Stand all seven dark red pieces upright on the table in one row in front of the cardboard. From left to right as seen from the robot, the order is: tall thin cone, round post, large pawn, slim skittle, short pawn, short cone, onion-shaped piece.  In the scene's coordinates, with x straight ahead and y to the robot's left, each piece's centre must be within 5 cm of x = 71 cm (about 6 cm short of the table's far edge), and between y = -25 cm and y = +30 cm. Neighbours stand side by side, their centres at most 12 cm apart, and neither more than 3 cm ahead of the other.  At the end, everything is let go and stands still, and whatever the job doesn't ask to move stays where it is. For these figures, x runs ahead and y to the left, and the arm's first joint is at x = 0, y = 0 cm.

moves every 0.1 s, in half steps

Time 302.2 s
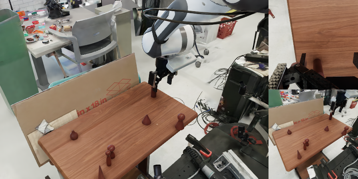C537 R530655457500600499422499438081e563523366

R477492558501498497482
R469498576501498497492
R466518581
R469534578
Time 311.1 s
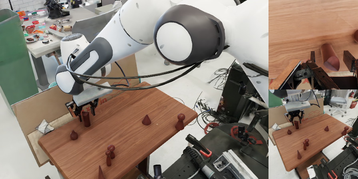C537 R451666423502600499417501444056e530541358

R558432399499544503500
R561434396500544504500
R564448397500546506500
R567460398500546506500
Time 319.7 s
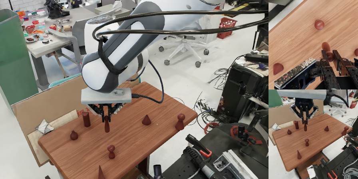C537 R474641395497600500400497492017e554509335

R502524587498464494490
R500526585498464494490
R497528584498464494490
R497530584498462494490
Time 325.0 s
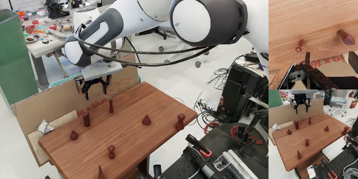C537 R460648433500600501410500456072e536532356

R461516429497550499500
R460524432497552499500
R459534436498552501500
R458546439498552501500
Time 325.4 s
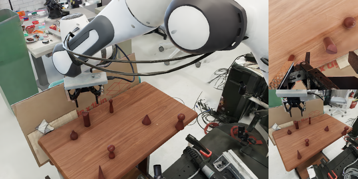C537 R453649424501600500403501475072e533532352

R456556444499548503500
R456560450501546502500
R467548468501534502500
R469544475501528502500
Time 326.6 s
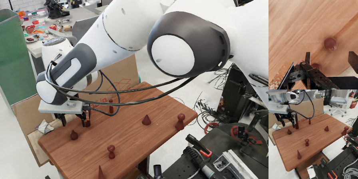C537 R442662408502600500400502507072e524538346

R481522494499508503500
R484520497500508504500
R487516499500506504500
R489514500500506504500
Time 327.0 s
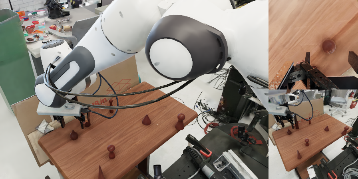C537 R441664408501600500400501508072e523539346

R490512502499506503500
R492512501499506503500
R492512501499506503500
R493510503
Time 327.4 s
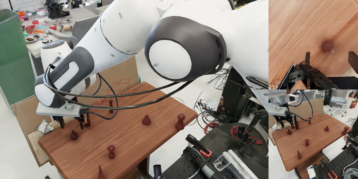C537 R440664408501600500400501510072e523540346

R494506502
R497504503
hold
hold
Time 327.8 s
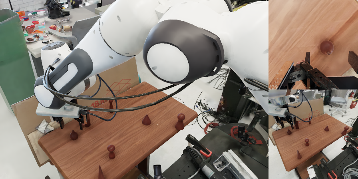C537 R439665408500600500401500511072e523541346

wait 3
R500516500
R500530500
R499534503
R498536501
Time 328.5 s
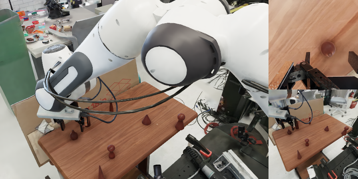C537 R440669408500600500401500511072e522543347

R496532501
R496528501
R496524501
R496522500
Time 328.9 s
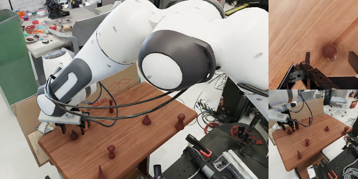C537 R440673408501600500401501511072e520545347

R496520500
R496520500
R496516500
R496510500
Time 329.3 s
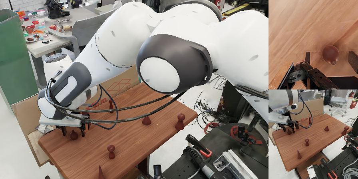C537 R440675408501600501401501511072e520547347

R496506500
R496502500
hold
R497502499498500501460
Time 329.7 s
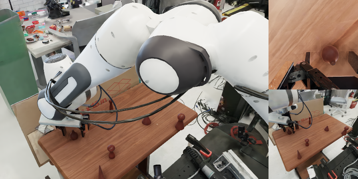C537 R439676409501600501401501511072e519547347

R499502498498500501460
R499502498498500501460
R499502498498500501460
R500500500498500501460
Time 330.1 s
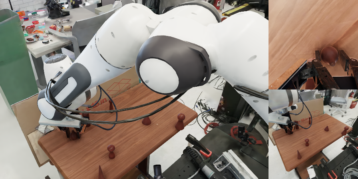C537 R439676408500600500401500511036e520547348

R500500500498500501460
R500500500498498501469
R502500499500498500469
R502500499500498500469
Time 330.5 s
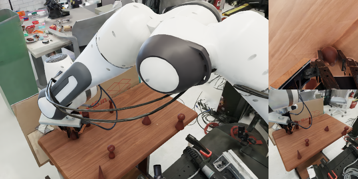C537 R439676408500600500401500512031e520548348

hold
hold
R502486499
R502474499
R502442499
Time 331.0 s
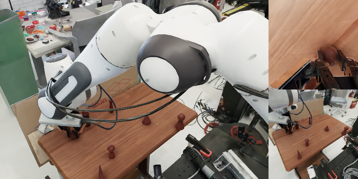C537 R439676409500600500401500511031e520548348

R504412499
R526378514499496498490
R554356529499492496490
R584354548498484494490
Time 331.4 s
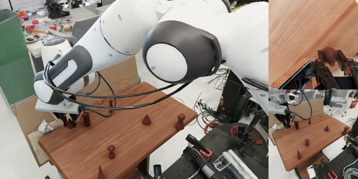C537 R437664411497600500400497509031e523542348

R605360559500478494490
R620382564500472494490
R624400565500468494490
R617434555499470492490
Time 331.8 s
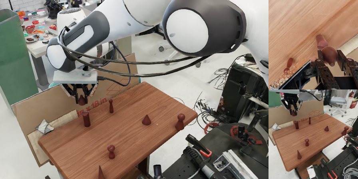C537 R448645424497600500400497497031e532531350

R607462547499472492490
R596490539499474492490
R588508535500474494490
R584520535500474494490
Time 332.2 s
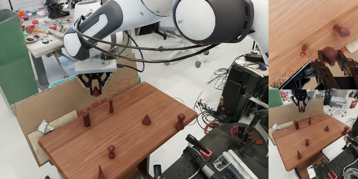C537 R463643434498600499402498482031e538529354

R579526539500474496490
R572530544501474497490
R569534547501474497490
R565538548503474497490
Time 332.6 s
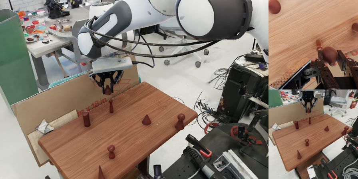C537 R472646441499600498404499471031e540529357

R564540551504476499490
R562540552504476499490
R562540552504476499490
R562538552504476499490
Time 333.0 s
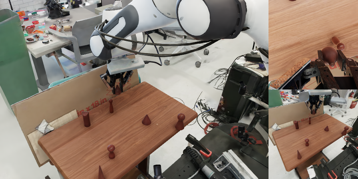C537 R482653450499600499409499458031e542532363

R561538554504476499490
R559538555503476497490
R558538557503476497490
R555536561503478497490
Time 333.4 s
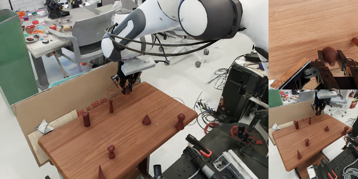C537 R492659457499600498414499448031e545535368

R554538563504478499490
R554538563504480499490
R554538563504482499490
R550538560504484499490
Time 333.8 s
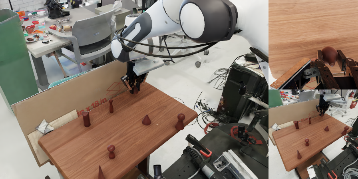C537 R501664465499600499420498441031e548540373

R543536557503488497490
R535532547503490497490
R523530538503494497490
R515528529
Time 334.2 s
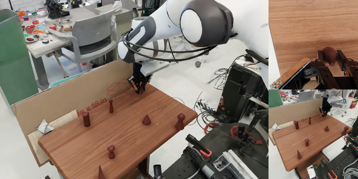C537 R506669471499600499422499438031e549544377

R510526522
R507520519
R504518516
R500516513
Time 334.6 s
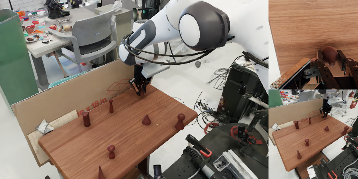C537 R508673472500600498422499438031e549547379

R500518511
R502512510
R502512510
R502510510
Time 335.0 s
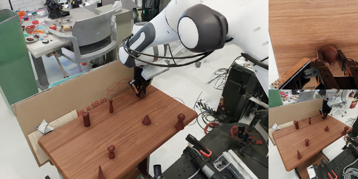C537 R508675472500600498422499437031e549549379

R502506510
R502504510
R502502510
R502500510
R503500509
R503500507
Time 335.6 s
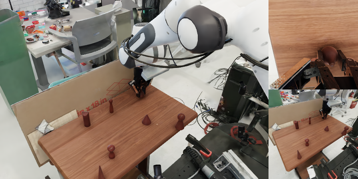C537 R508676473500600499422499437031e549550380

R503500507
R501500504
R501500502500500500528
R500500500500500500528
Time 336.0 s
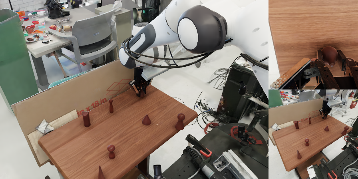C537 R508676474500600500423500436035e549550380

R500500500500500500528
R500500500500500500520
R500500500500500500511
hold
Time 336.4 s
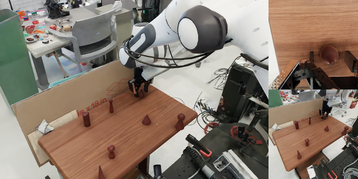C537 R508676474500600500423500436059e549550380

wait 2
R510490486
R517478472
R537456446
R555434420
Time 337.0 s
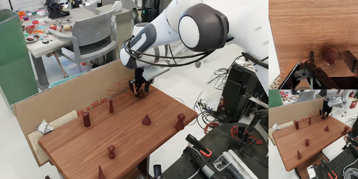C537 R509676473500600500423500437059e550549379

R575408391
R564418403
R573410387497500499500
R582410376497500499512
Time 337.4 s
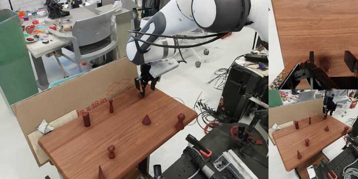C537 R516665463500600500422500437060e554533372

R570430395497500499512
R579426385498500501510
R576436388
R578444388
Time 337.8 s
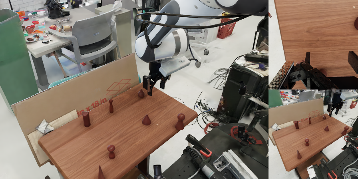C537 R524656451500600499422500438071e560521363

R576460388
R574472389
R572488390
R571496392
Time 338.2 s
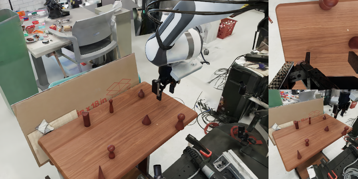C537 R531654441500600499422500438071e565514356

R556496415
R552498423
R548498433
R546500436
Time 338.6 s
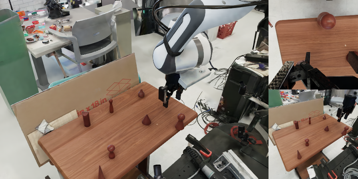C537 R537656432500600499422500438071e567511351

R543498443
R539496449
R534494455
R531494458
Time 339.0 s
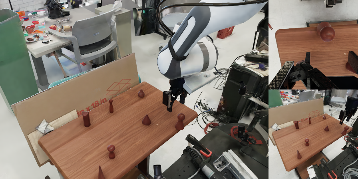C537 R541657427500600499422500437071e569510350

R530494461
R530494461
R530494461
R530494461
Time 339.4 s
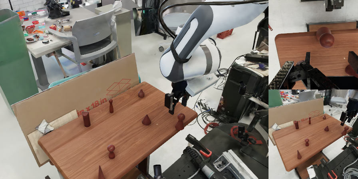C537 R542658424500600499422500437071e570509349

R528492466
R524490472
R521490477
R519488478
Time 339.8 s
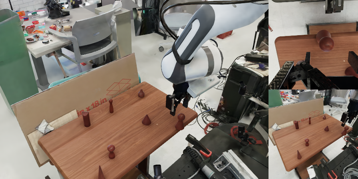C537 R543658423500600499422500437071e570509348

R520490480
R520490480
R516490481
R508492486
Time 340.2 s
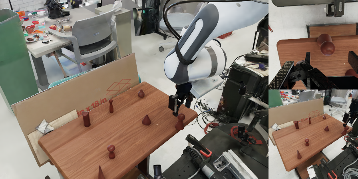C537 R545658422500600499422499437071e571508347

R501494491
R497498497
hold
R496504501
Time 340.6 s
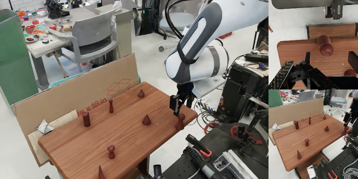C537 R546657420500600499422499437071e572507345

R497504503
R497504503
R499504503
R499504503
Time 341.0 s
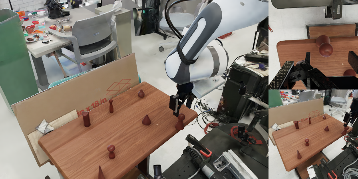C537 R546657420500600499422499437071e572507345

R499504503
R499504503
R499504503
R499504503
R499504503
R499502503
R497502503
R498500505
R497500503
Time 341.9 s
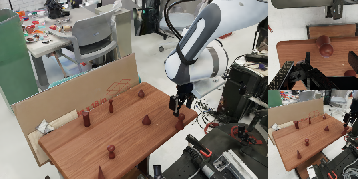C537 R546657420500600499422499437071e572507345

hold
hold
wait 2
R500512500500502500500
R502524499
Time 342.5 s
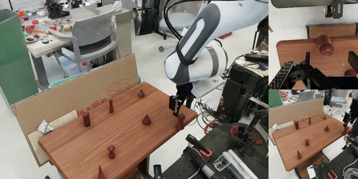C537 R546658421500600499422499437071e571508346

R503532501
R501532502
R501530502499500498500
R499524503
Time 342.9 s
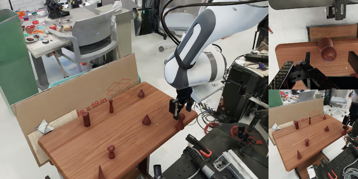C537 R546662420500600499421500438071e570509349

R497516503
R496516501
R496516501
R496514500
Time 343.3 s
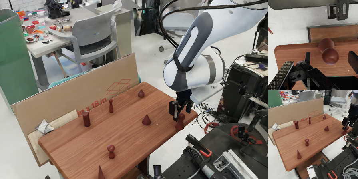C537 R547664421501600499421500438071e568511351

R496510500
R494506500
R494502500
R494500500
